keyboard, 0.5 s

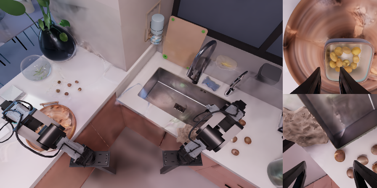R 429 927 318, 0 99 10, 92 -4 40, 73. L -562 886 290, -13 99 3, 75 8 65, 29. Camera 968, 1 87 49, 100 -1 0

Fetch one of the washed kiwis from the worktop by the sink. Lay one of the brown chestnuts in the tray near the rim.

R> d19 f25 s13 k2 q2 x5 L> d19 r8 w69 i2 q14 z7
